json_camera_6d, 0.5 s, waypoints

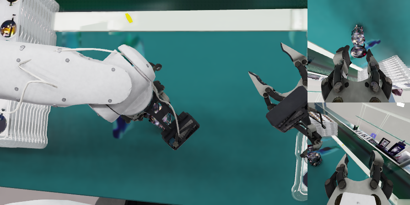R 201 -74 601, -61 -75 25, 65 -65 -39, 66. L -12 11 750, 18 16 97, -70 71 1, 44. Camera 859, -19 -16 -97
{"right": {"position": [0.201, -0.074, 0.601], "rotation": [-0.458, 0.075, -0.886, 0.648, -0.654, -0.390], "gripper": 0.066}, "left": {"position": [-0.012, 0.011, 0.750], "rotation": [0.689, 0.682, -0.245, -0.701, 0.713, 0.012], "gripper": 0.044}}

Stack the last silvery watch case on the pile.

{"right": {"position": [0.201, -0.074, 0.601], "rotation": [-0.458, 0.076, -0.886, 0.648, -0.654, -0.391], "gripper": 0.066}, "left": {"position": [-0.002, 0.019, 0.745], "rotation": [0.592, 0.769, -0.241, -0.784, 0.619, 0.047], "gripper": 0.000}}
